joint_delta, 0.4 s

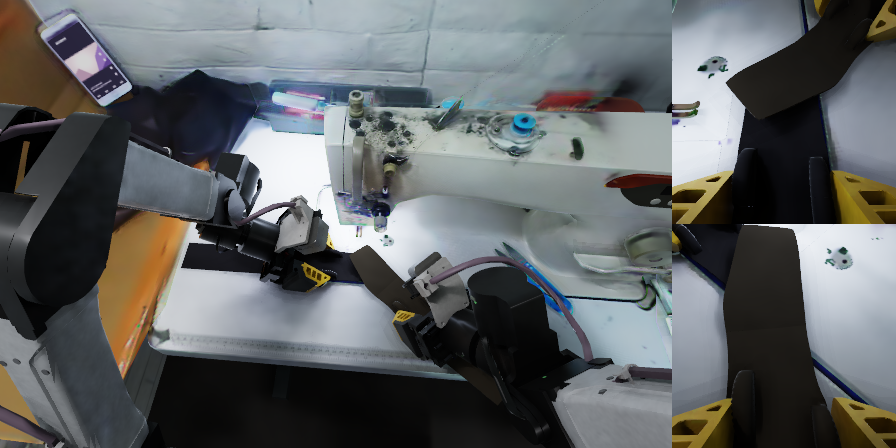R joints 28 86 11 33 -11 -10, 248 -71 14, 55 51 -66, 68 -73 0, 47. L joints -5 117 55 -23 58 83, 310 73 12, -3 -84 -54, -100 3 1, 46. Camera 47 5 567, 51 9 -85, 9 -99 -4

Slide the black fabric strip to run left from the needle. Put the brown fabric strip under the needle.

R546477537415565555497 L500511521484495502497
